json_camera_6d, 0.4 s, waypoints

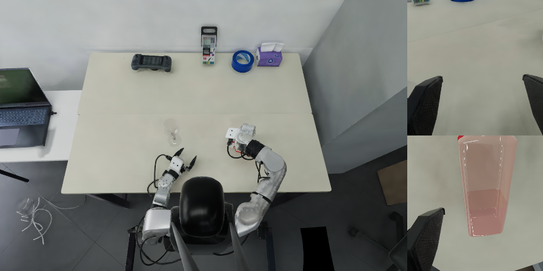R 198 40 1045, 20 31 93, 34 -91 23, 81. L -66 84 1060, 54 -70 47, 84 50 -21, 63. Camera 1067, 2 -40 -92
{"right": {"position": [0.198, 0.040, 1.045], "rotation": [-0.920, -0.270, 0.285, 0.339, -0.912, 0.229], "gripper": 0.081}, "left": {"position": [-0.066, 0.084, 1.060], "rotation": [0.096, -0.508, -0.856, 0.838, 0.505, -0.206], "gripper": 0.063}}

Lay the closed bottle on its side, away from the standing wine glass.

{"right": {"position": [0.197, 0.038, 1.043], "rotation": [-0.924, -0.258, 0.281, 0.326, -0.917, 0.229], "gripper": 0.081}, "left": {"position": [-0.066, 0.083, 1.059], "rotation": [0.098, -0.506, -0.857, 0.838, 0.507, -0.204], "gripper": 0.064}}
